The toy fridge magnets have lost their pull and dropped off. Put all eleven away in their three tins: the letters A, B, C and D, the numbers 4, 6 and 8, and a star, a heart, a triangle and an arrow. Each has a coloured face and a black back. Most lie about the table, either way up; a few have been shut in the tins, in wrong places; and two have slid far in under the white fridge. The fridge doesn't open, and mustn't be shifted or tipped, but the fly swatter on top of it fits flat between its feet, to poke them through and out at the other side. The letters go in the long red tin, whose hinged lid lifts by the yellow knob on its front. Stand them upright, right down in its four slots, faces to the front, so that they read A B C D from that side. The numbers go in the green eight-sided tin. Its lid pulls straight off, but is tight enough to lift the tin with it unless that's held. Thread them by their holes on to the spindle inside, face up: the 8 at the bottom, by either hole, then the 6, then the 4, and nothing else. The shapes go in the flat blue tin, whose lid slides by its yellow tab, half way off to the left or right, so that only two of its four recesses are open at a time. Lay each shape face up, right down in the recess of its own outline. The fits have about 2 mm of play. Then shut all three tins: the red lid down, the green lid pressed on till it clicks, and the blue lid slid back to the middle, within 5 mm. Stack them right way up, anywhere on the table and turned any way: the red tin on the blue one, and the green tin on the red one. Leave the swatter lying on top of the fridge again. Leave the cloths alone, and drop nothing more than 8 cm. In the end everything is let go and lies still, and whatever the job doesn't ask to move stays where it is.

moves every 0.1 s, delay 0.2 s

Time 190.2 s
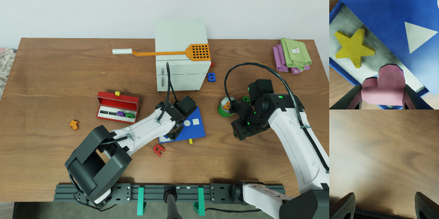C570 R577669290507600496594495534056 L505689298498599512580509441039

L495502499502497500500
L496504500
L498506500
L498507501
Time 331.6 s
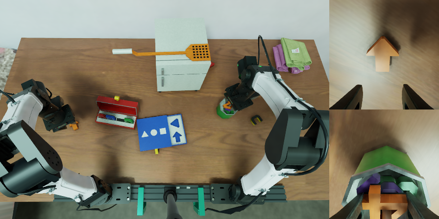C570 R575686323501600499541499409038 L404686302502600498587499549039

R500502497
R500502497
R500502498
R500502498
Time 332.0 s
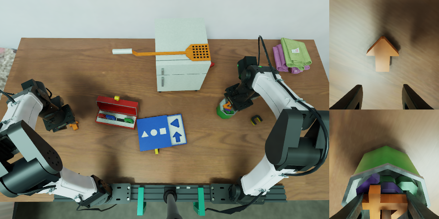C570 R575686323501600499540499408038 L404686302502600498587499549039

R500502498
R500502498499500500514 L500509499499500500500
R500502498499500500511 L499519499498501499500
R500499502500500500505 L500526498497501499500
R501496505 L501532496496501498500
R501487505 L503531496496501498500
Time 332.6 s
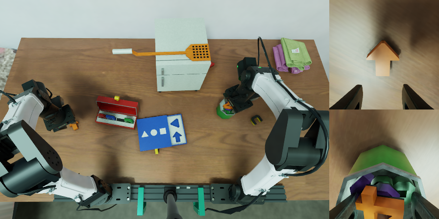C570 R575686322501600498540497408048 L404688304500600501587499549039

R501477505 L502526497497501498500
R501463508503500500500 L501517498497501499500
R501452512506500500500 L502513497497501498500
R501451514507500500500 L503511496496501498500
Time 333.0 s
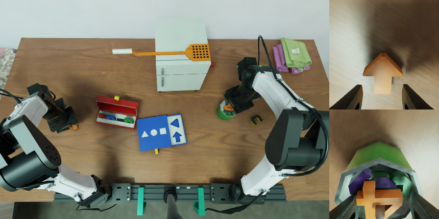C570 R575682318501600491540492409048 L403694304500600501587499549039

R501454515508500500500 L503511496496501498500
R501467515508500500500 L503511496496501498500
R501477513507500500500 L503511496497501498500
R501482512507500500500 L502508497
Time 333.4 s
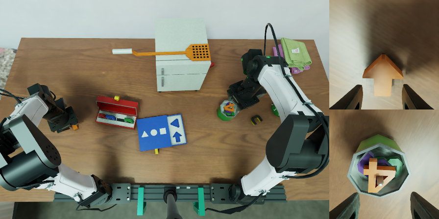C570 R575673319501600491540492409048 L403695304500600500587499549039

R501483512507500500500 L501504498
R501484512507500500500 L500502499
R501484512507500500500
R501486510506500500500
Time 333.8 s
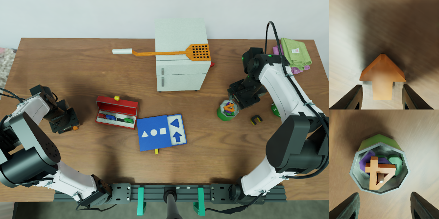C570 R575672320501600493540493409048 L404697303502600499588499548039

R501491506504500500500
R501496503
hold
hold
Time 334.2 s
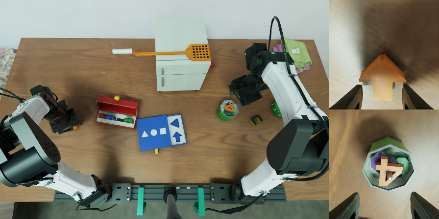C570 R575669322501600497540497408048 L404697303502600498588499548039

hold
R512505496500498500510 L500500500500500500472
R525510491500496500510 L500500501500500500472
R544518483499495500505 L499499502500500500486
R556526476497493501500 L498497504501500501494
